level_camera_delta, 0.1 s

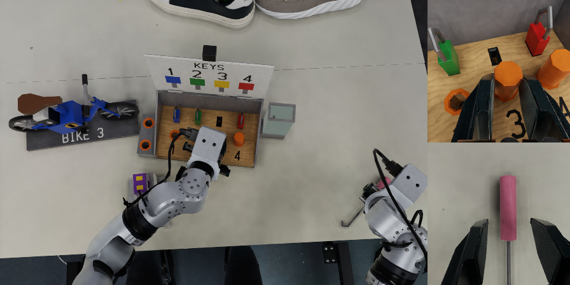R 340 792 107, 34 86 37, 73 1 -69, 39. L 8 780 226, 29 54 79, 94 1 -35, 20. Camera 835, 0 96 27, 100 0 0

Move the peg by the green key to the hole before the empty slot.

R500500500500500500501 L498504499499500501480
